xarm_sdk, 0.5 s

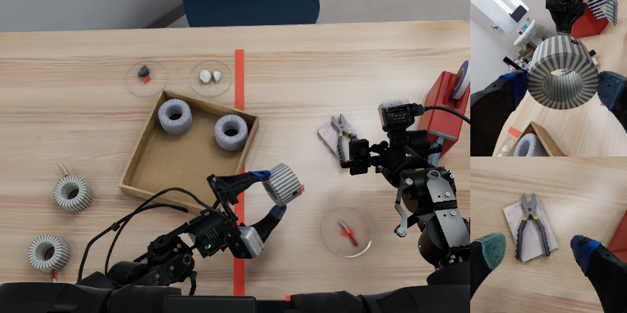R 359 -227 108, 73 15 -67, 19 -98 -1, 59. L 248 -50 135, 57 -82 0, -58 -40 -71, 62. Camera -1 -11 865, 39 3 -92, 2 -100 -3
right.set_servo_cartesian([359.0, -227.1, 108.5, -178.9, -48.0, 10.1])
right.set_gripper_position(540)
left.set_servo_cartesian([247.9, -49.6, 135.0, -90.0, -44.8, -145.4])
left.set_gripper_position(566)

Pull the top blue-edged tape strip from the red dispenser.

right.set_servo_cartesian([320.8, -292.9, 122.0, -178.3, -37.5, -8.8])
right.set_gripper_position(360)
left.set_servo_cartesian([247.8, -49.8, 135.2, -90.0, -44.8, -145.4])
left.set_gripper_position(423)
